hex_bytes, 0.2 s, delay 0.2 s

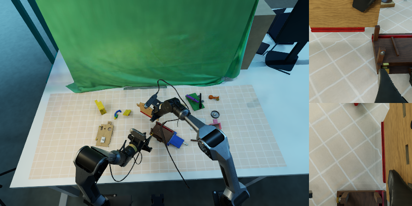R -22 939 559, -42 86 28, 56 0 83, 6. L -59 969 433, 50 48 72, 82 0 -57, 32. Camera 1027, -2 83 56, 100 2 0

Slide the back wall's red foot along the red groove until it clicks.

7D87F280C800800800FFF7F17FF848800800800ADE
